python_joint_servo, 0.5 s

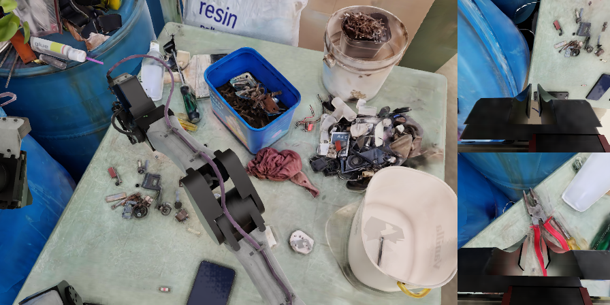R joints 43 144 120 -21 0 1, 461 202 25, 52 49 -70, 67 -74 -1, 32. L joints 32 66 67 -70 13 30, 190 327 181, 42 0 -91, 0 -100 0, 13. Camera -25 -88 815, 49 5 -87, 11 -99 0
right.servo_j([0.755, 2.520, 2.099, -0.359, 0.000, 0.019])
right.gripper.move(0.032)
left.servo_j([0.567, 1.143, 1.162, -1.224, 0.223, 0.522])
left.gripper.move(0.013)

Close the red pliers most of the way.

right.servo_j([0.753, 2.524, 2.074, -0.319, 0.017, 0.020])
